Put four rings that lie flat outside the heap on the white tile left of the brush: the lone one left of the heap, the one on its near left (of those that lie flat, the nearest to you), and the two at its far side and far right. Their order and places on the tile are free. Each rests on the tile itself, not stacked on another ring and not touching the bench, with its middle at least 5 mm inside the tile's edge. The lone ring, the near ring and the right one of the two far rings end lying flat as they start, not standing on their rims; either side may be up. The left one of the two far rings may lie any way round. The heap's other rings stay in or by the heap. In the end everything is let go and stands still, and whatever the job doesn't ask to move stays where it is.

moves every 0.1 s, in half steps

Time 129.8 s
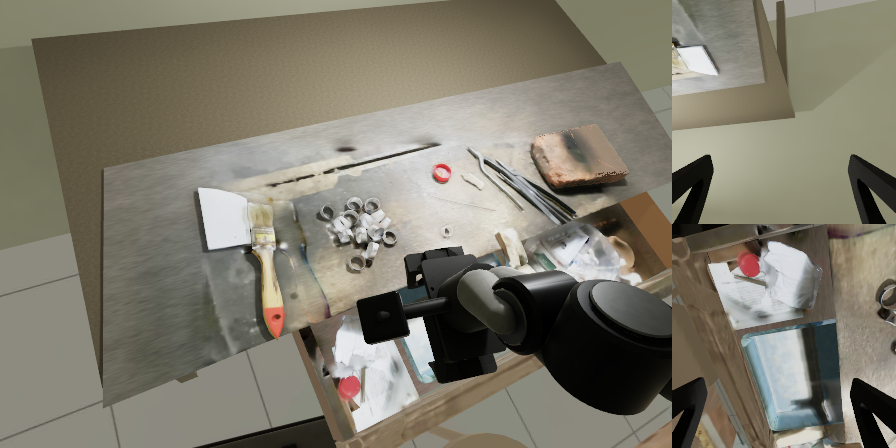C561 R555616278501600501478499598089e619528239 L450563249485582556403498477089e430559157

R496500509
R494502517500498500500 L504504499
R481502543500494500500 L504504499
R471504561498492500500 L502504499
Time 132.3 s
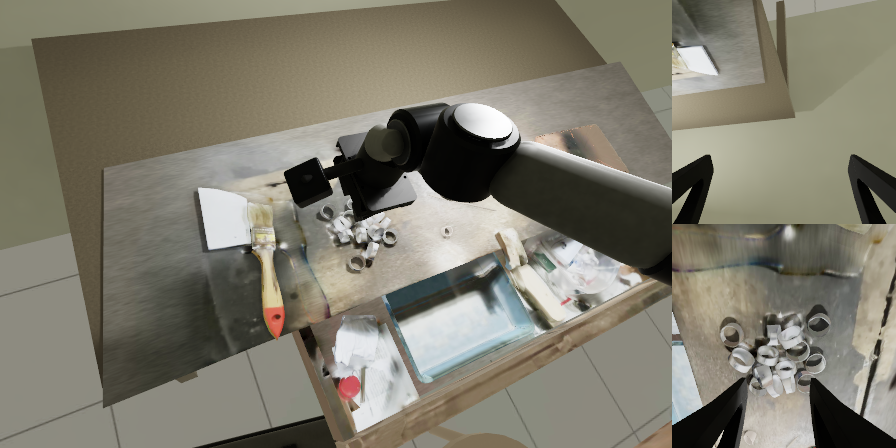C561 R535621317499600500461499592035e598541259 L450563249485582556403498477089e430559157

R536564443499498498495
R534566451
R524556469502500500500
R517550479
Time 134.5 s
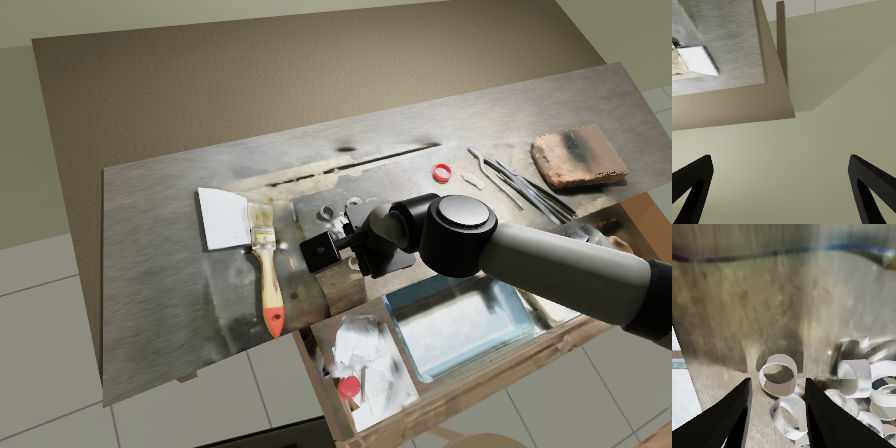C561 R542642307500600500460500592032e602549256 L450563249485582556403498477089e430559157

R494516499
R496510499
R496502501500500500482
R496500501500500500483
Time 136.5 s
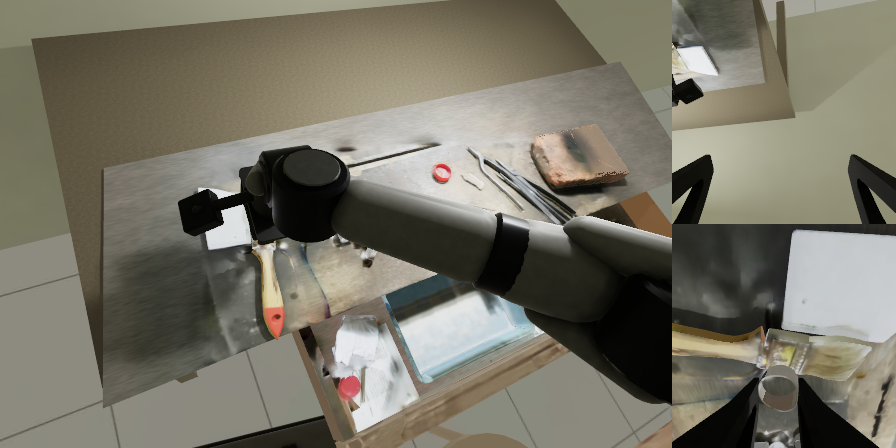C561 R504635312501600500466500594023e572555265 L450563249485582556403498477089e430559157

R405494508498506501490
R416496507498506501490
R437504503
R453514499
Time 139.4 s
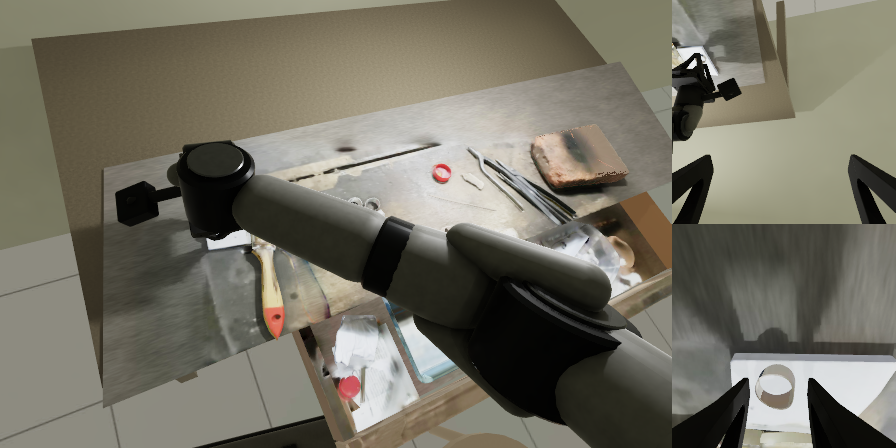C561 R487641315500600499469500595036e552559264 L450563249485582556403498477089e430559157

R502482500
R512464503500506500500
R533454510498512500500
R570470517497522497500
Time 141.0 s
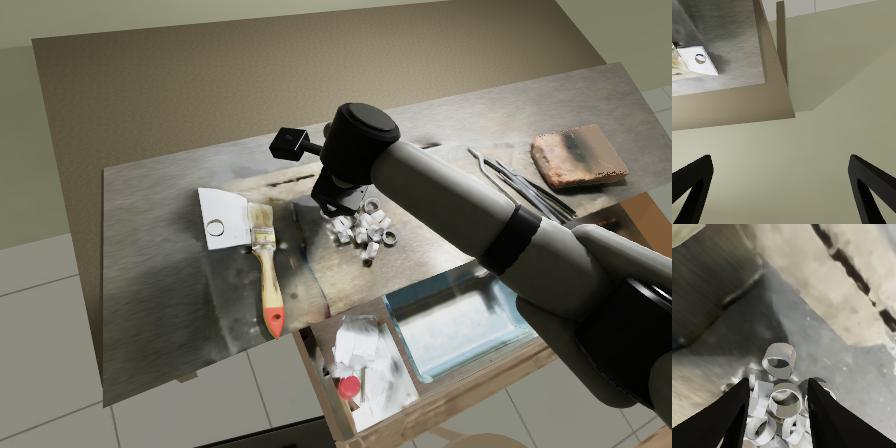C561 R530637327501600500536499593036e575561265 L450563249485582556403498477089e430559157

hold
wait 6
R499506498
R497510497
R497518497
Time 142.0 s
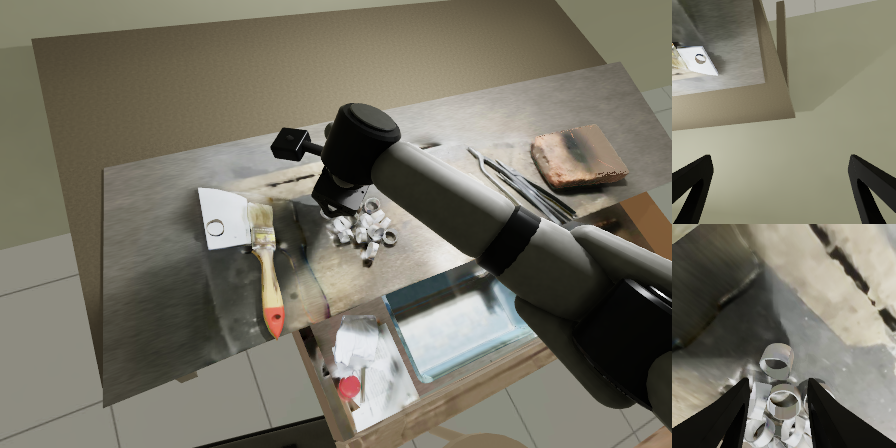C561 R530638328500600500537500593036e575562265 L450563249485582556403498477089e430559157

R497528497
R497528497
R499524498
R496514499
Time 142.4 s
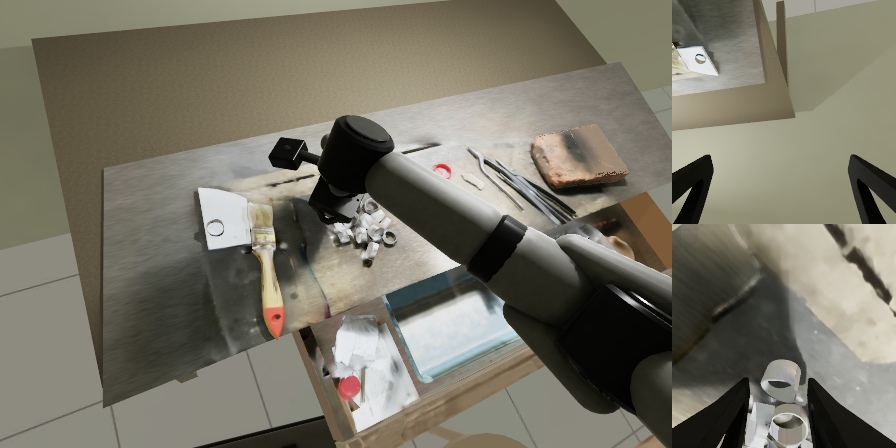C561 R530643327500600500537500593036e574564264 L450563249485582556403498477089e430559157

R498510501
R498504501500500500479
R500502500500500500479
R500500500500500500490
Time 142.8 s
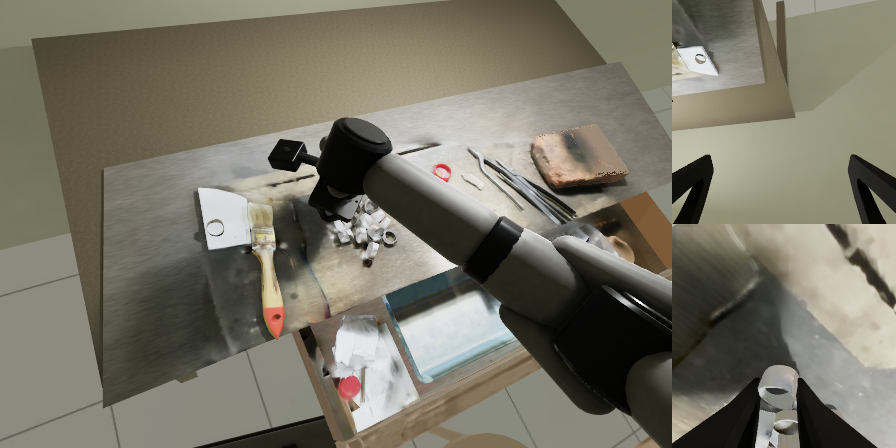C561 R530644327500600499537501593022e573565264 L450563249485582556403498477089e430559157

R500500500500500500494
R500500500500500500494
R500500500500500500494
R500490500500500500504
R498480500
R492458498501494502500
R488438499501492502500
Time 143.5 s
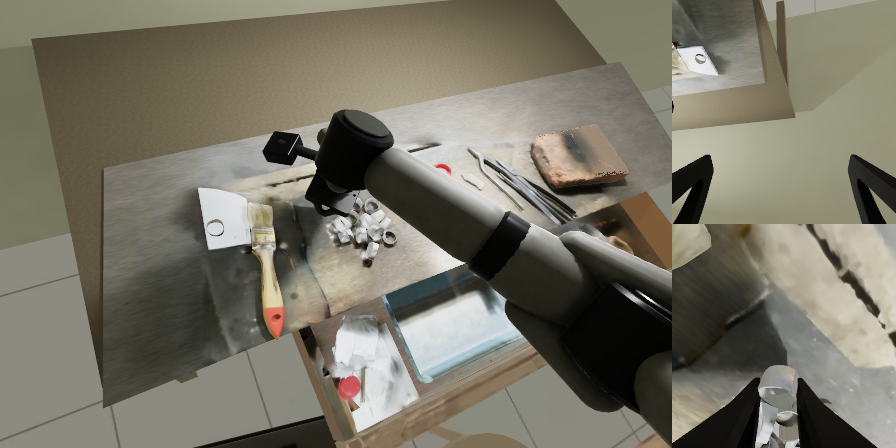C561 R527638328498600501534499594022e574563264 L450563249485582556403498477089e430559157

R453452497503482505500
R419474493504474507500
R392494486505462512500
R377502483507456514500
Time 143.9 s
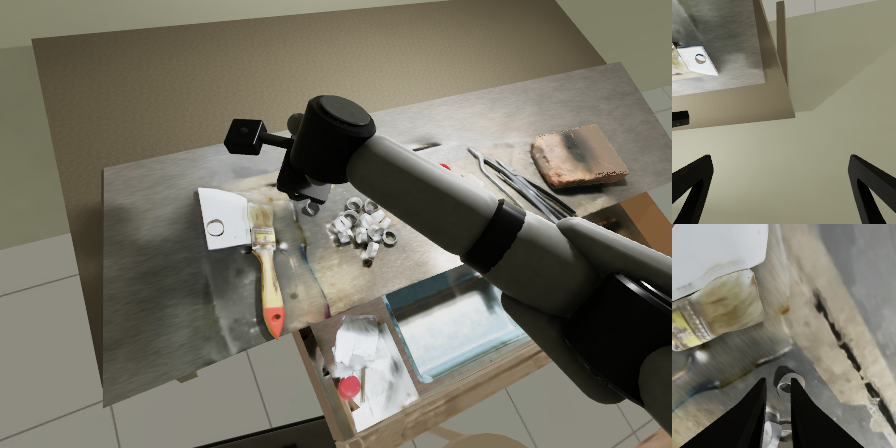C561 R512632328490599505514496599015e571560265 L450563249485582556403498477089e430559157

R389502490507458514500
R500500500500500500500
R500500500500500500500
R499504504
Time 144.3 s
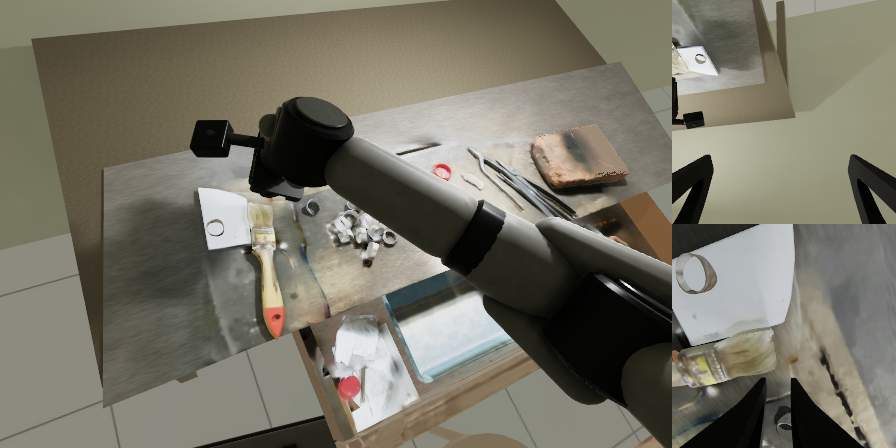C561 R504632328486599506505495600015e568561265 L450563249485582556403498477089e430559157

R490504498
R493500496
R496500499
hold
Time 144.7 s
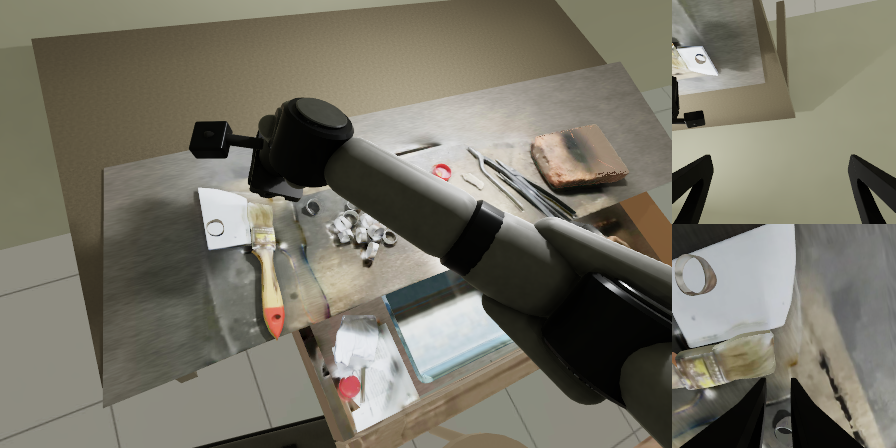C561 R504632328486599506504495600015e568561265 L450563249485582556403498477089e430559157

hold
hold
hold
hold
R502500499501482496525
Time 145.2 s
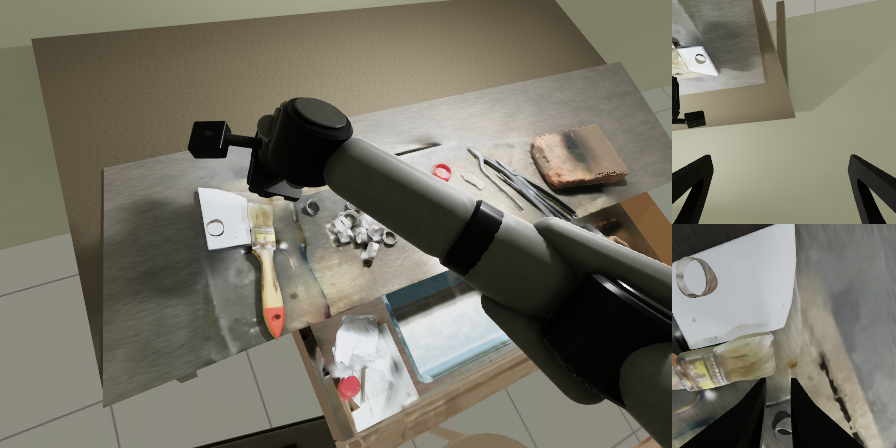C561 R503632328486599506501494600020e568560265 L450563249485582556403498477089e430559157

R508500500501466494525
R523500497500452490514
R544500506501446486500
R556502505502438484500
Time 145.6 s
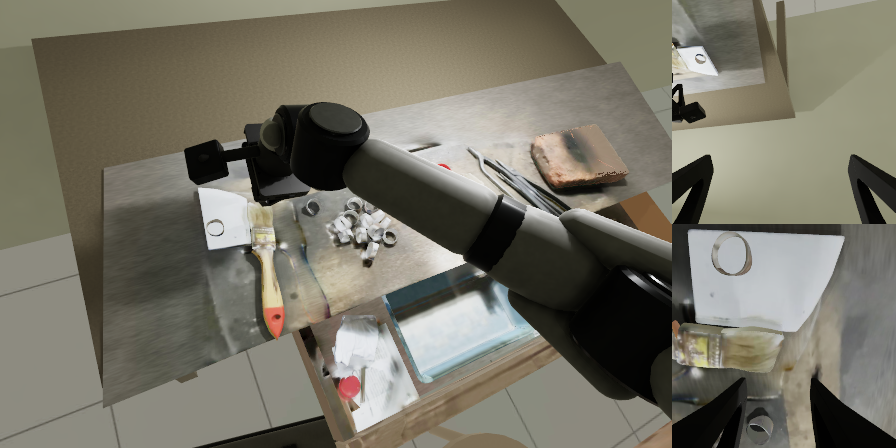C561 R504632327488599504463492592039e572556266 L450563249485582556403498477089e430559157

R559502504502434484500
R567504506502436484500
R570506507502438484500
R565510503502444484500
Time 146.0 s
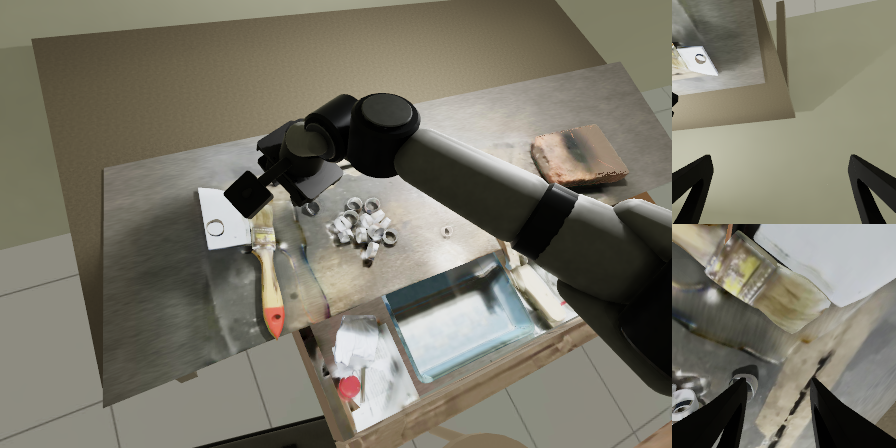C561 R513633328495600503423494564039e578552266 L450563249485582556403498477089e430559157

R559512504502448484500
R545514503501462488500
R538512503502478492500
R524512504500490498500
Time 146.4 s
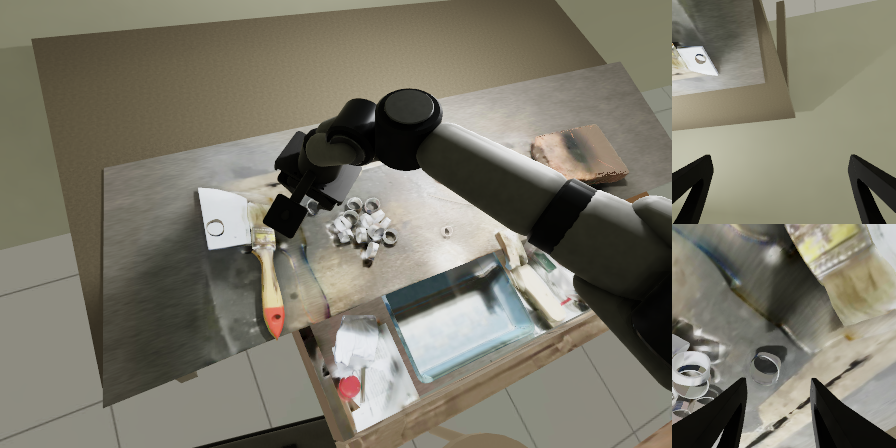C561 R520635328501600504410499543039e579551266 L450563249485582556403498477089e430559157

R520516503
R514512503
R506510499
R506506499
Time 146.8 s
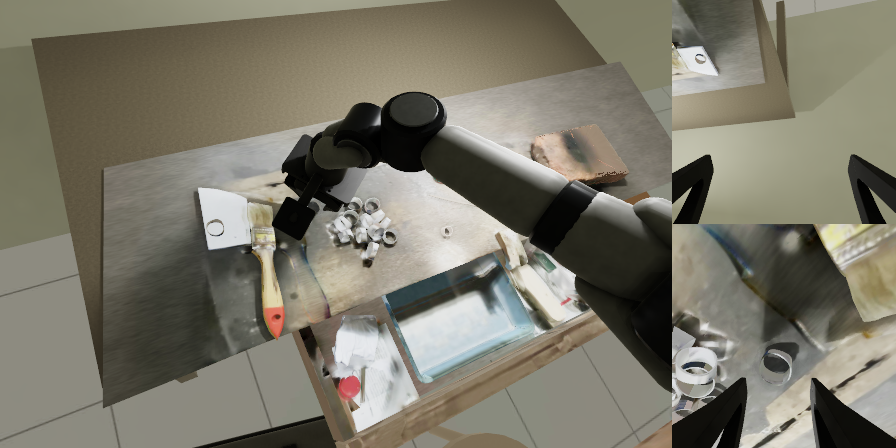C561 R523637328502600504409500542039e579551266 L450563249485582556403498477089e430559157

R506504499
R504502501
hold
R506502501
R506502501
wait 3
R500504502
R500508502
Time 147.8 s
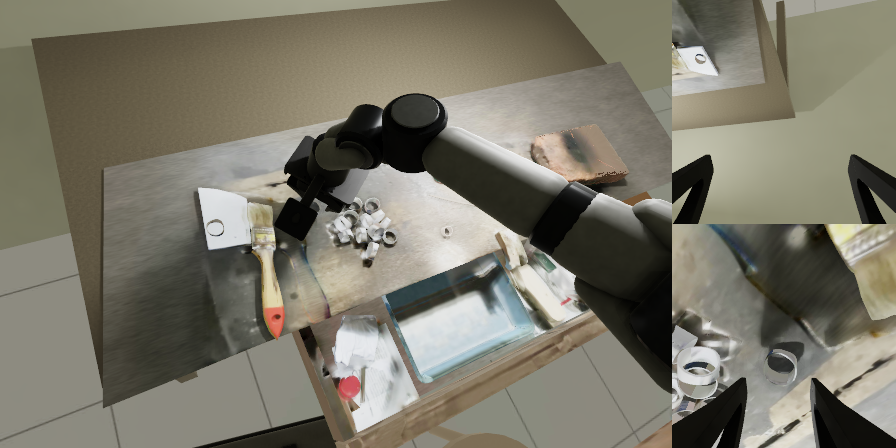C561 R524638329502600504410500543039e579552266 L450563249485582556403498477089e430559157

R500518502
R494524501
R490524498
R492522498
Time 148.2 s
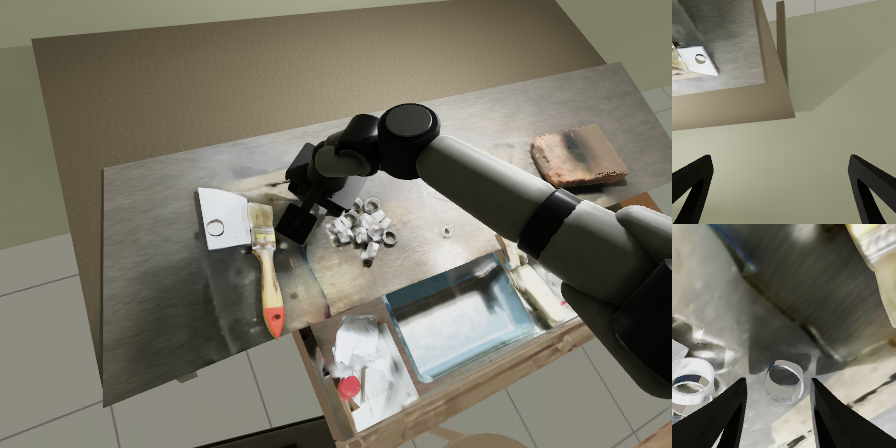C561 R524643329502600504410500543039e577554266 L450563249485582556403498477089e430559157

R494514499
R494508499
R494502501500500500476
R494500501500500500476
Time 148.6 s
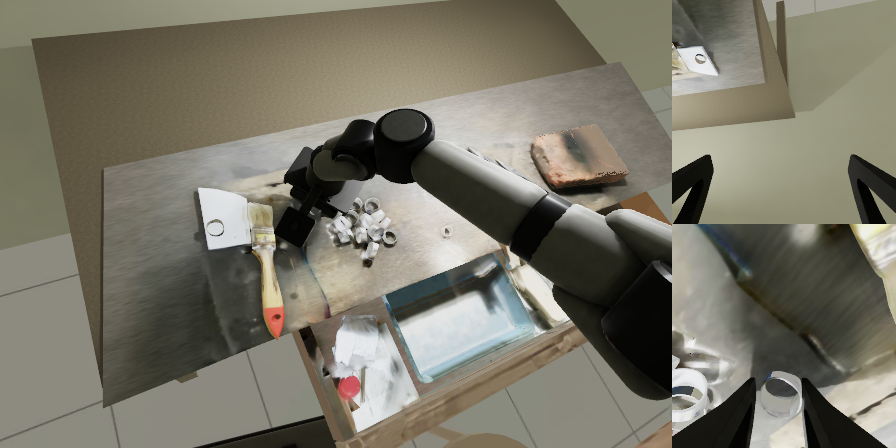C561 R524644329502600504410500543025e576555266 L450563249485582556403498477089e430559157

R496498499500500500488
R498498500500500500493
R498498500500500500493
R498498500500500500493
R500488500
R500476500
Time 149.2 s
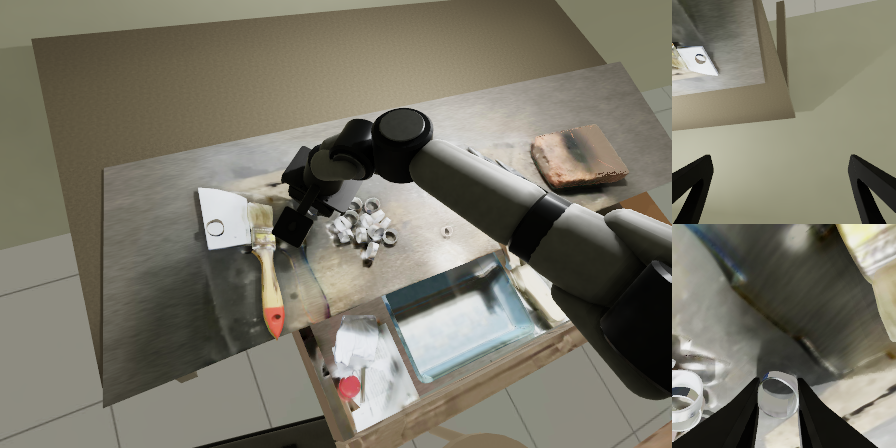C561 R522643329501600504409499542022e576554266 L450563249485582556403498477089e430559157

R488454497499510504490
R487434501499520504490
R447452498500534508504
R407478492499546514500
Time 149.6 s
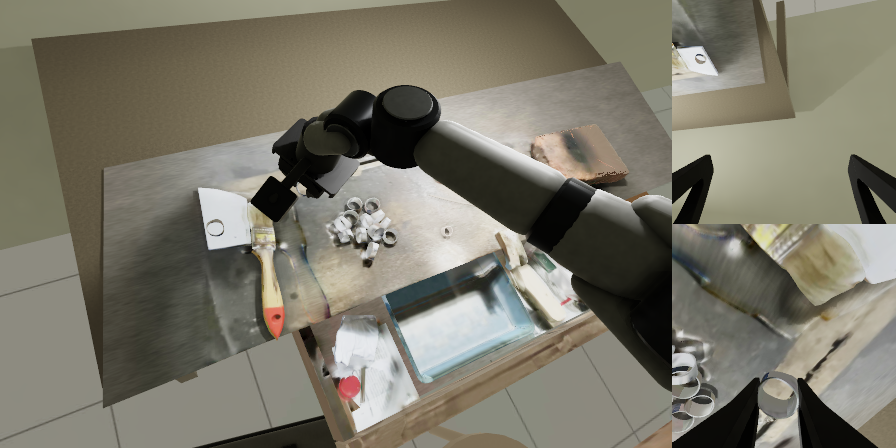C561 R516633331496600506420493560022e577552266 L450563249485582556403498477089e430559157

R383500480494552517490
R369504473493552521490
R385502481495552521504
R402500487497552522500
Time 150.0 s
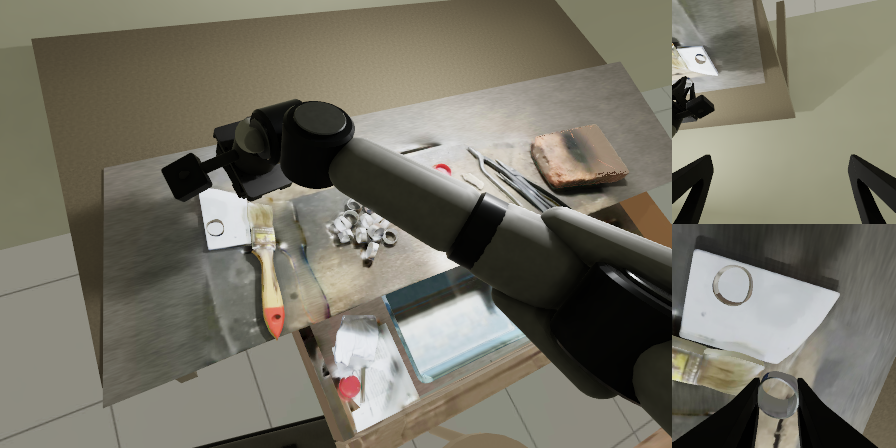C561 R493633327485599507450486585022e566558266 L450563249485582556403498477089e430559157

R429510489498544518490
R443520488498536516490
R469522493498520508504
R485520494497506503500
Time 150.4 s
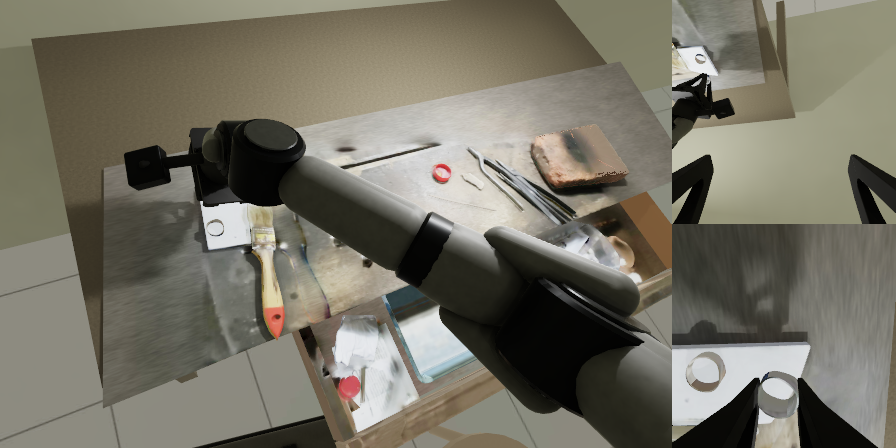C561 R484636326479597509469484594022e559563264 L450563249485582556403498477089e430559157

R496510501500502500490
hold
R496498499500500500504
hold
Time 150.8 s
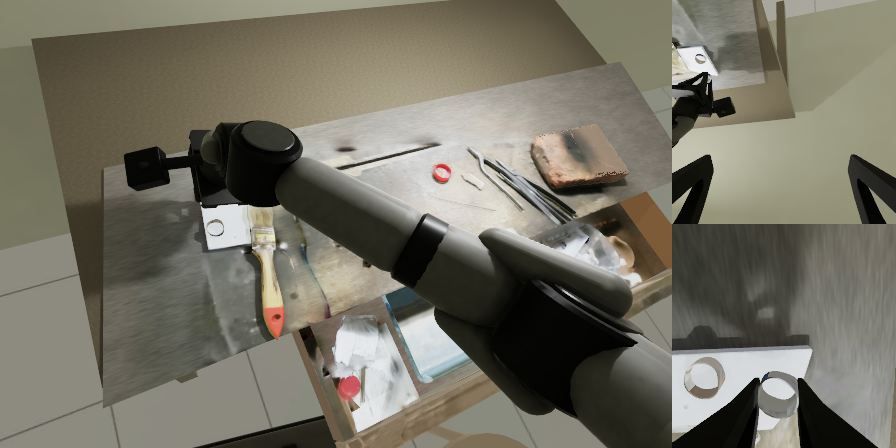C561 R484637326479597509470485594022e558563264 L450563249485582556403498477089e430559157

R500500500500500500490
R500500500
R498502500500500498504
R499506498503500497500
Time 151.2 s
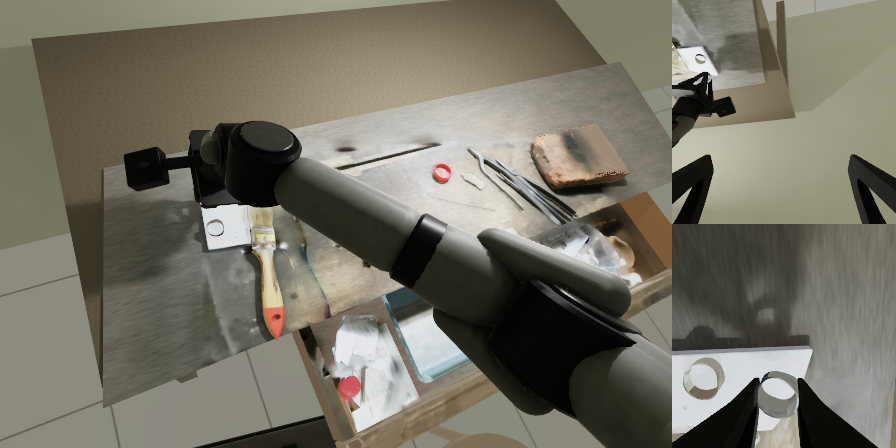C561 R484637326479597509470485594022e558564264 L450563249485582556403498477089e430559157

R499512498503498495490
R500520498
R499522496500500498504
R499520496
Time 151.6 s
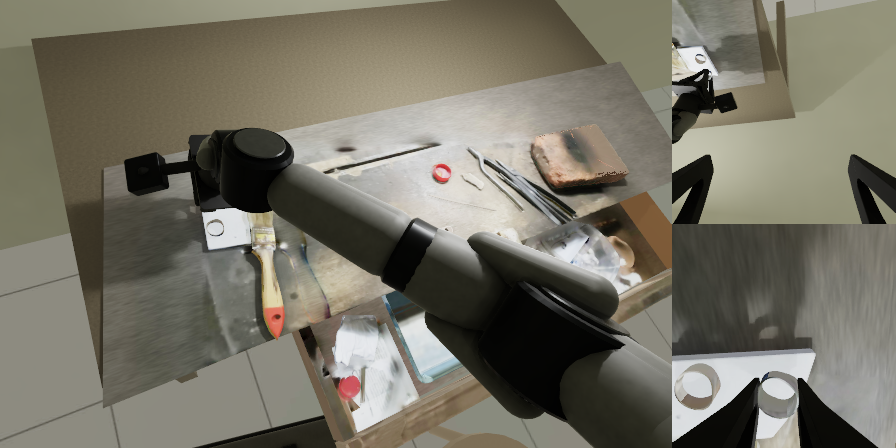C561 R484640326481598511471484594022e556564264 L450563249485582556403498477089e430559157

R497514497500498500490
R497508497
R497504497500498500514
R498502500500498500514
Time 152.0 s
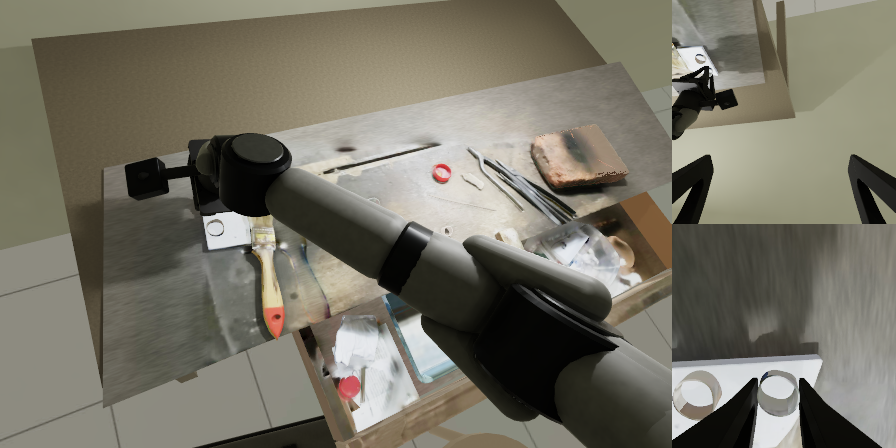C561 R484642326481598510470484594029e555565263 L450563249485582556403498477089e430559157

R498502500500498500511
hold
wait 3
R500490498
R500480498
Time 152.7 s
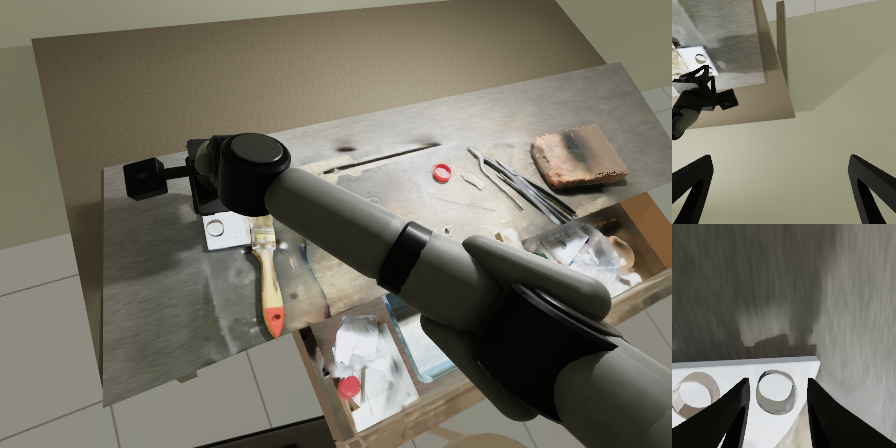C561 R482641325481598510469484594035e556564264 L450563249485582556403498477089e430559157

R518458504
R539446507499502496500
R589466522500504490500
R616488524501502488500
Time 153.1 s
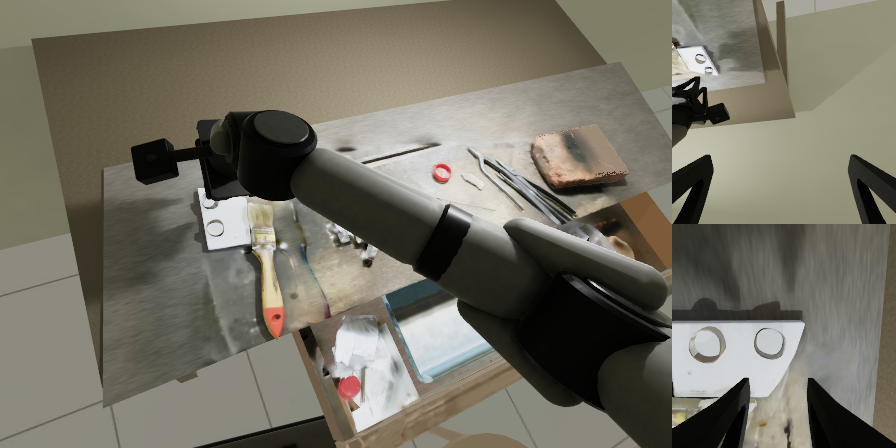C561 R490632327482598512468483593035e564560265 L450563249485582556403498477089e430559157

R634504524500504484500
R635506522498502483500
R625500520498500483500
R622494523500500484500
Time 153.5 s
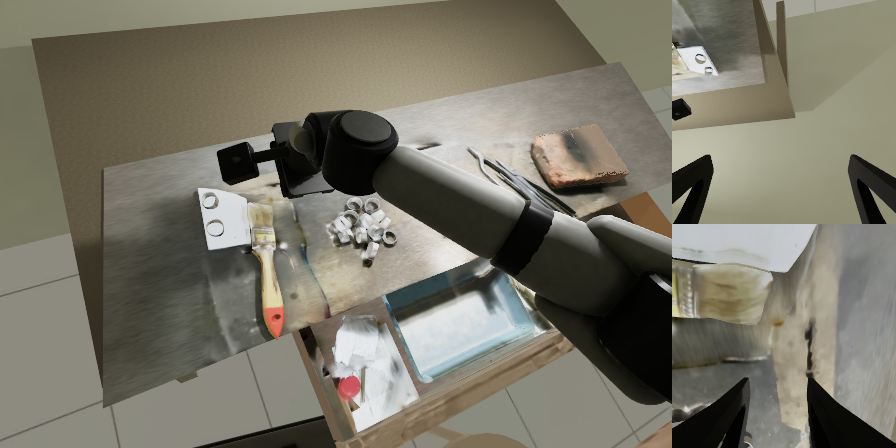C561 R515633332492599512468486594035e578556265 L450563249485582556403498477089e430559157

R619498518499500485500
R619500516497502485500
R605502515497502485500
R589500513499500485500
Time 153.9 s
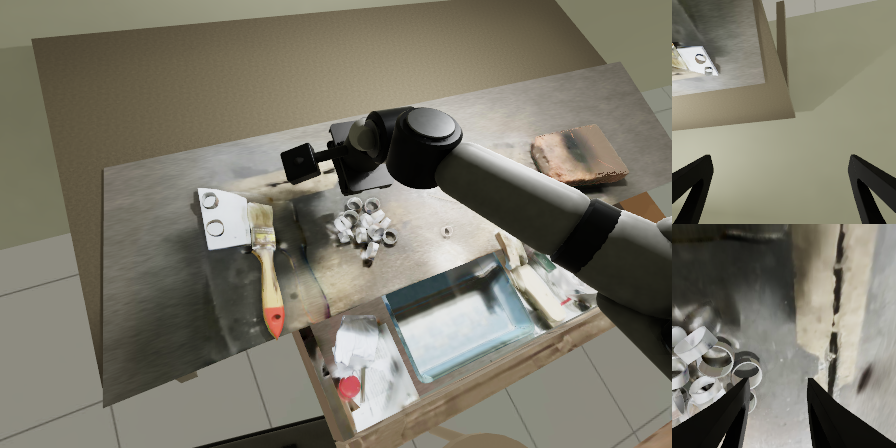C561 R536633336501599512467489594035e587552264 L450563249485582556403498477089e430559157

R568510508498500489500
R556518505498500491500
R534518504
R516516502
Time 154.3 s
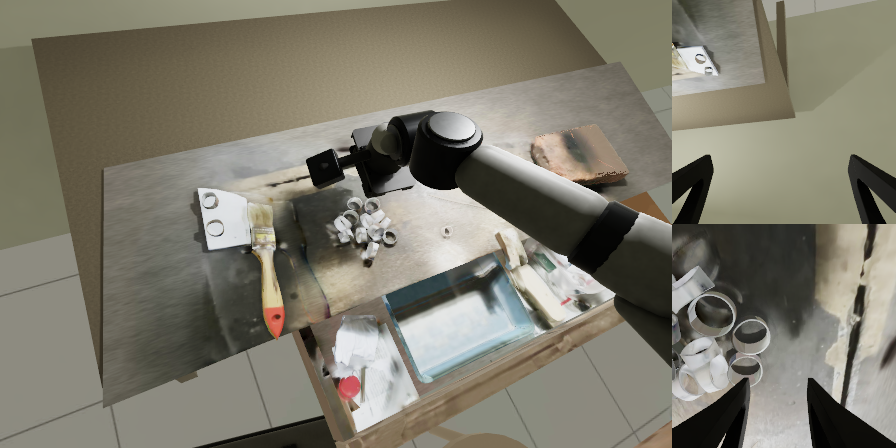C561 R545636338506599511466491594035e589552263 L450563249485582556403498477089e430559157

R504510499
R504502501
R503496503
R503496503
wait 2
R501504502
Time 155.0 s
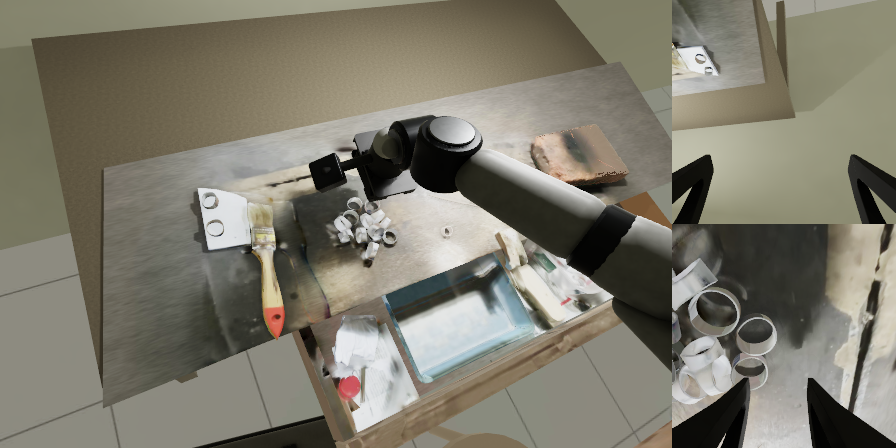C561 R546638337506599511466492594035e589553263 L450563249485582556403498477089e430559157

R501512502
R500518500
R500522500
R494518501
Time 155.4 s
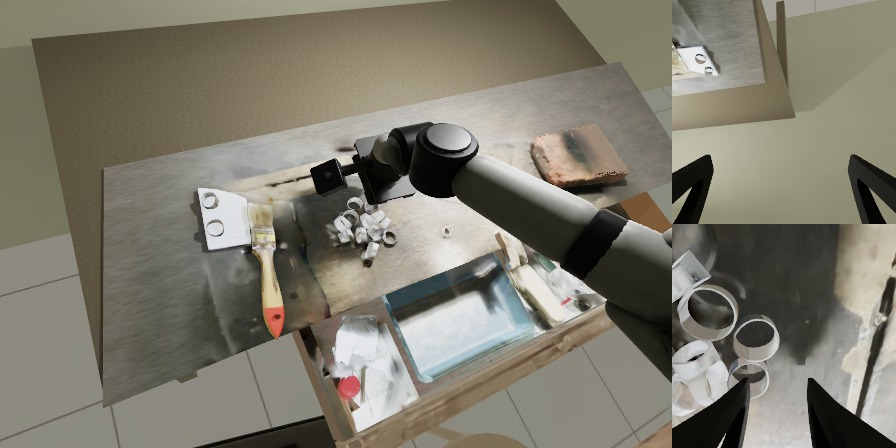C561 R547641337507599511466492594035e588554263 L450563249485582556403498477089e430559157

R496514501
R495508505
R494504507
R492500517
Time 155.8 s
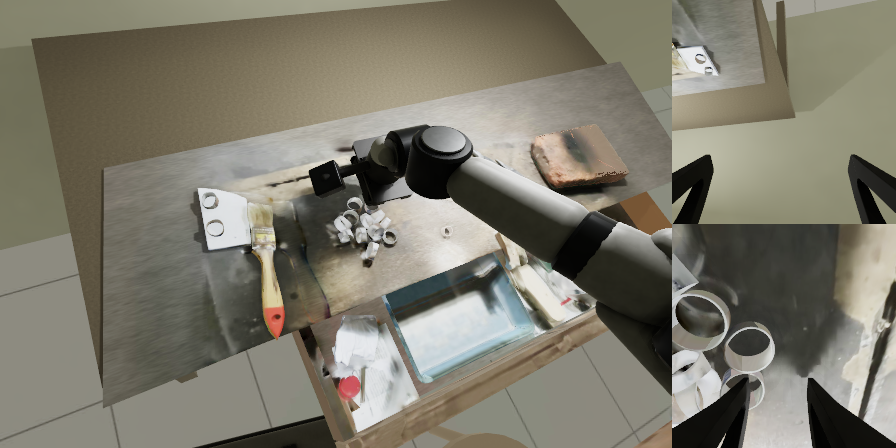C561 R546643339507599511466492594035e587555263 L450563249485582556403498477089e430559157

R489498522
R486498523
R485500521
R489496512
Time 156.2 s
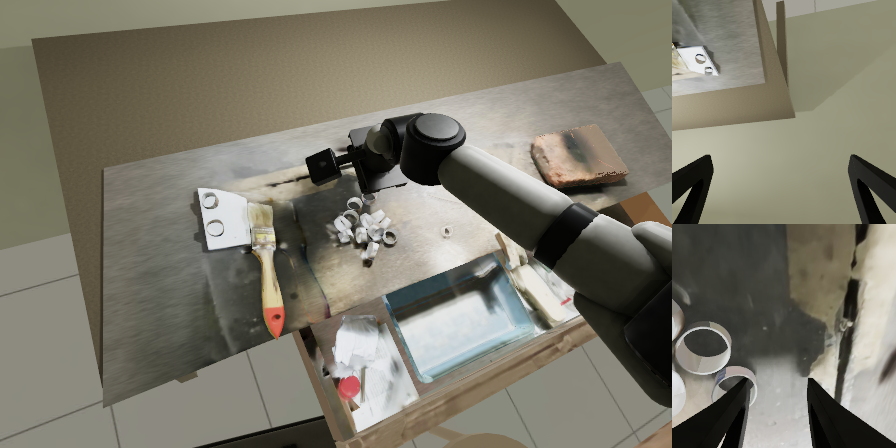C561 R545643343506599512466491594035e582556264 L450563249485582556403498477089e430559157

R493492502
R499486494496500501500
R501478488493500502500
R503478478488500507500
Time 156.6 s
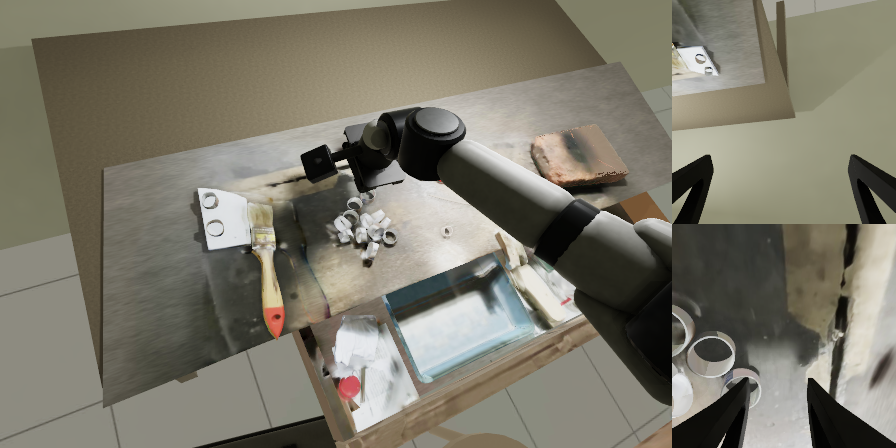C561 R542640342504599510465492593035e583556264 L450563249485582556403498477089e430559157

R517484471484504508500
R524496471484504506500
R517498473486502505500
R506500483491500504500
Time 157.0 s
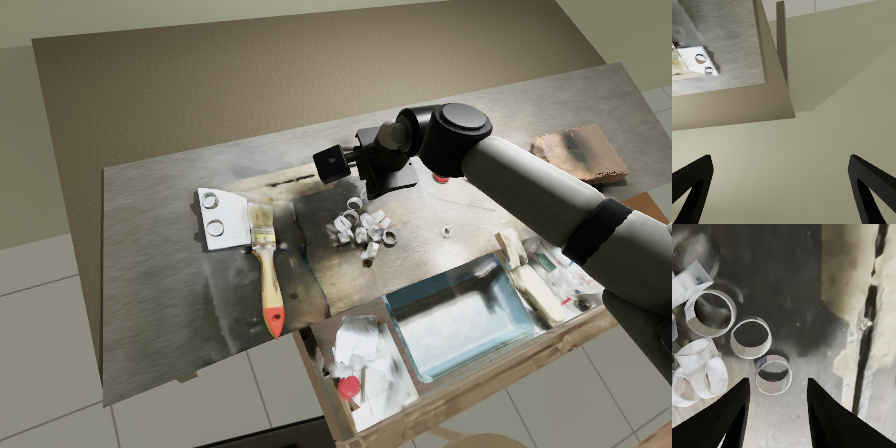C561 R545639338500600502466498594035e587554264 L450563249485582556403498477089e430559157

R502500490
R501500494
R501500494
R501500494
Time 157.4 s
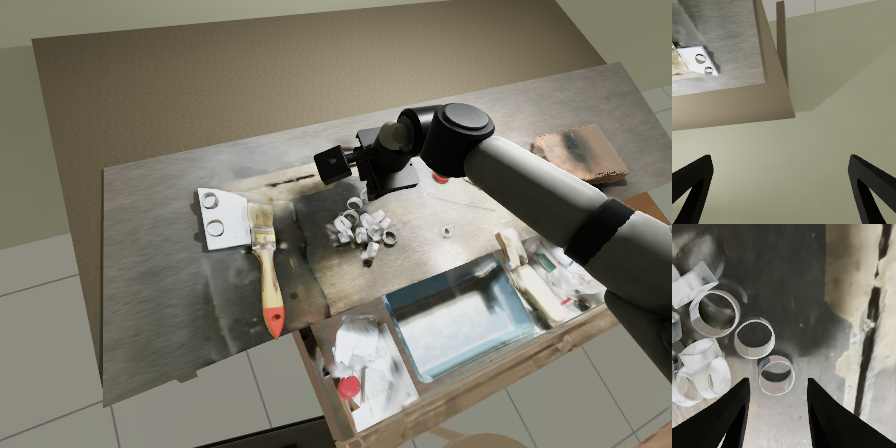C561 R545639338499600501466499594035e587554263 L450563249485582556403498477089e430559157

R501500494
hold
hold
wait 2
R500506502
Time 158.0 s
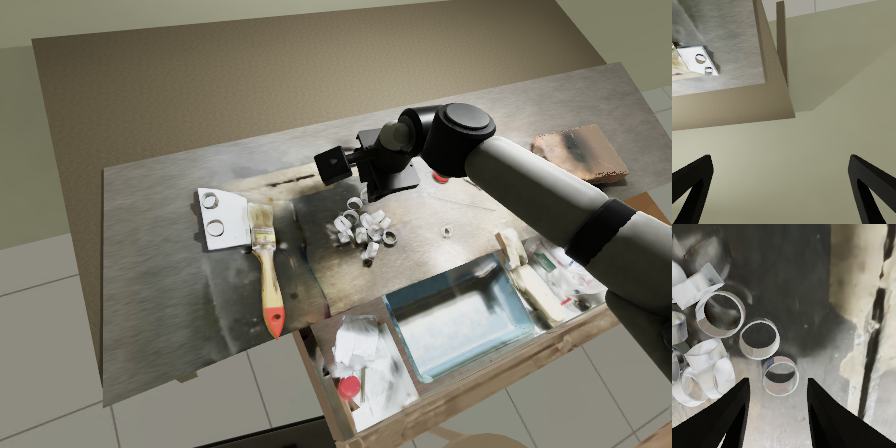C561 R545639337499600500466500594035e588554263 L450563249485582556403498477089e430559157

R499512504
R500522502
R496528501
R492522500
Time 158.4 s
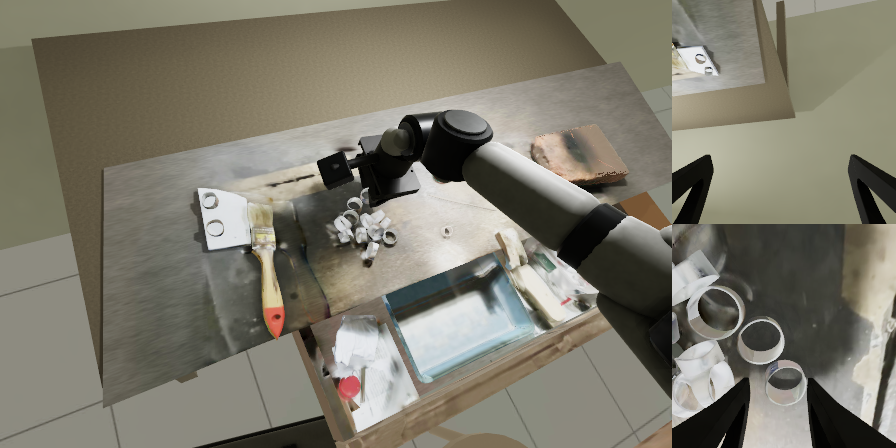C561 R547643336500600498468502595035e587555263 L450563249485582556403498477089e430559157

R493514504
R494504507504498499480
R494500507504498499480
R495500505504498501490
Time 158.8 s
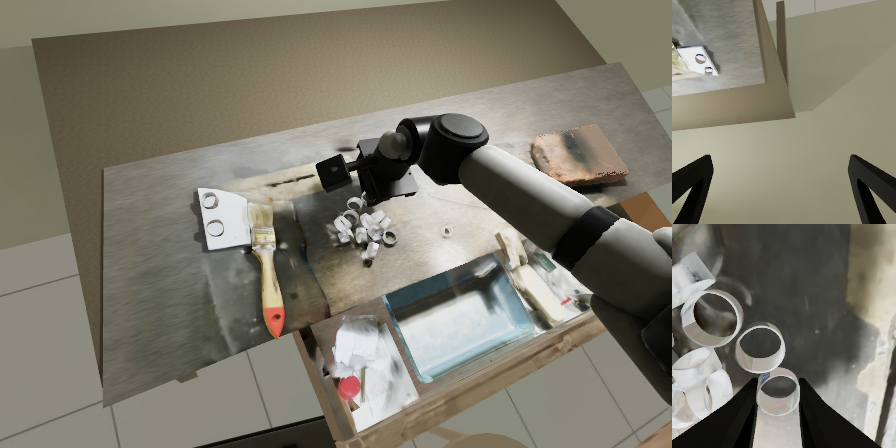C561 R547644337500600498468502595024e586556263 L450563249485582556403498477089e430559157

R497500505504500501491
R497500505504500501491
R498502501502500499491
R498492501
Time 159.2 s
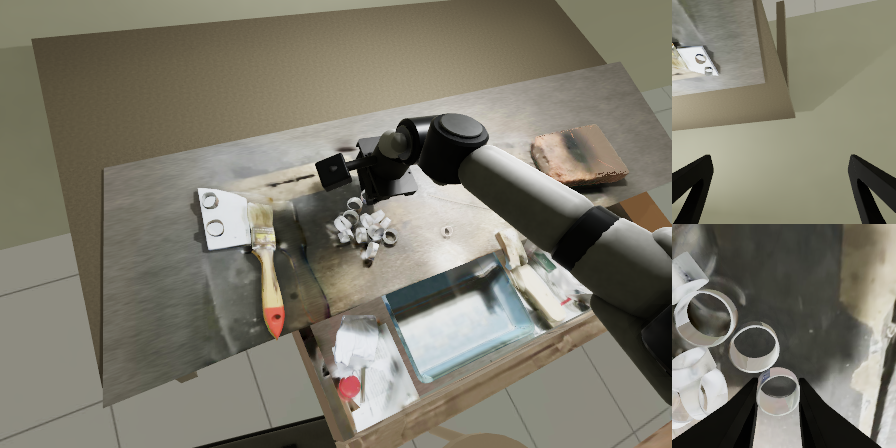C561 R547644337499600500467500595024e586556263 L450563249485582556403498477089e430559157

R498480501
R495460497
R492440498
R463448491500502500490
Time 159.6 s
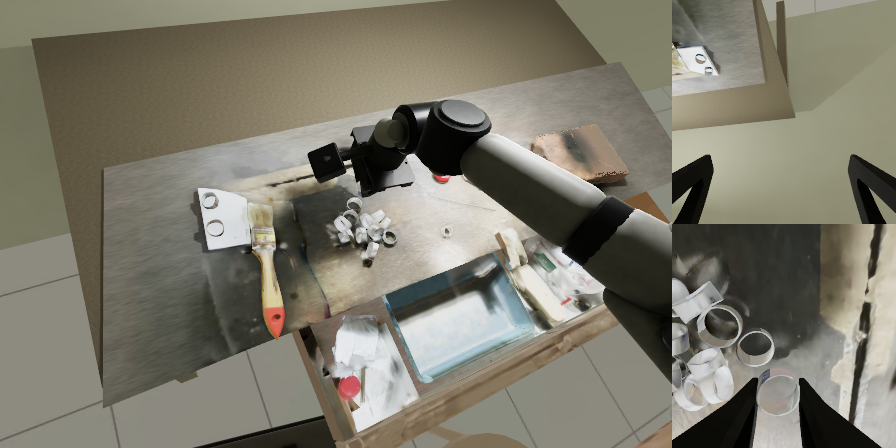C561 R542635337499600502467498594024e586553264 L450563249485582556403498477089e430559157

R428470483501502502490
R398492469
R381502463499496504490
R383500466501498504490
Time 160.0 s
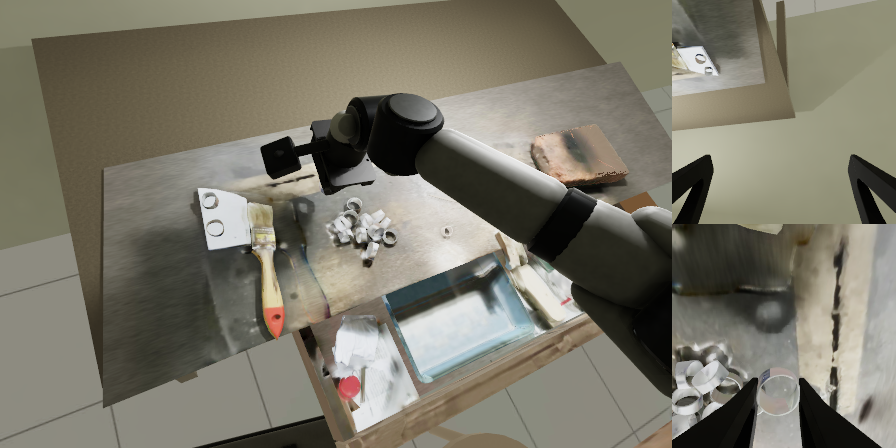C561 R524633333497600503468496595024e580554265 L450563249485582556403498477089e430559157

R390500471503500505490
R395502475503498505490
R399504476503498505490
R417506478503500503490
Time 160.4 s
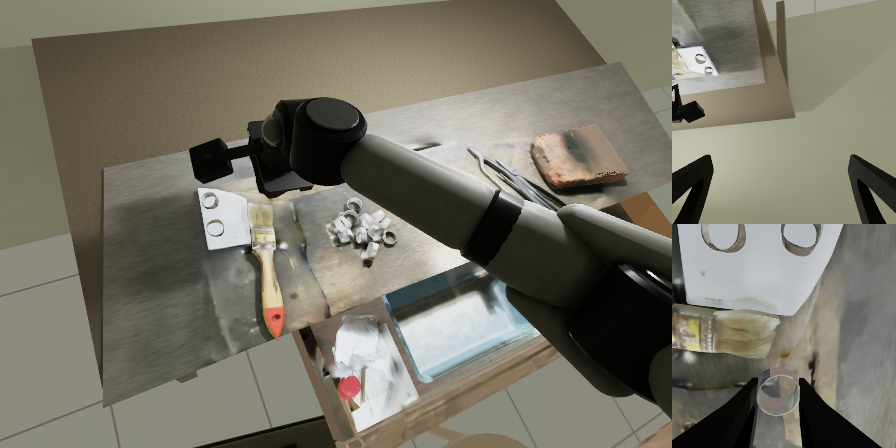C561 R503632328493600505467493594024e569556266 L450563249485582556403498477089e430559157

R427506480
R446514485501500502490
R458520488
R479520493
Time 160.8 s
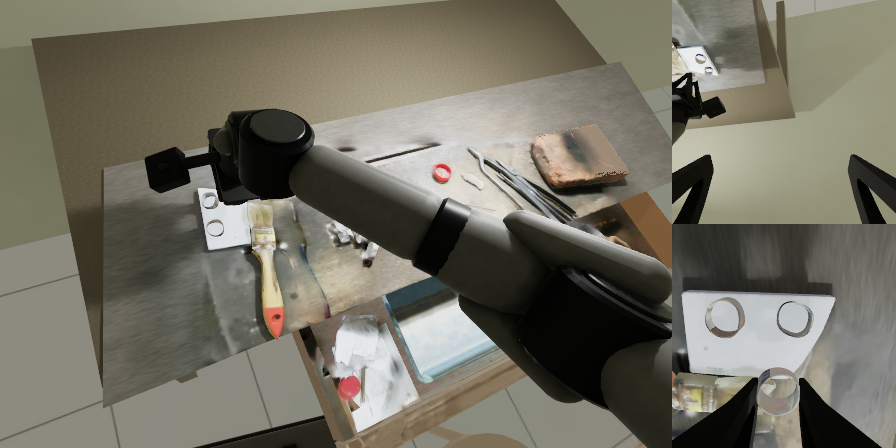C561 R493635325491599505467492594024e561559266 L450563249485582556403498477089e430559157

R494518499
R498508501
hold
hold
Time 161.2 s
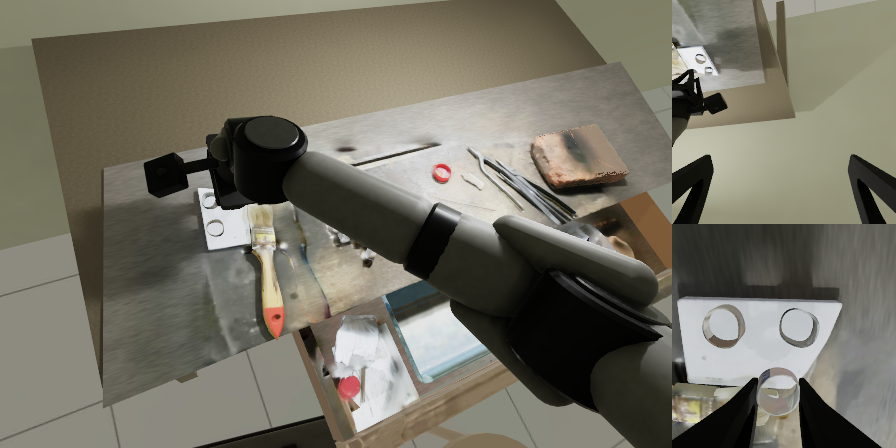C561 R492637325492600506467492594024e559560265 L450563249485582556403498477089e430559157

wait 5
R500502500
R500506500
R500514498
R499520498
R499520498
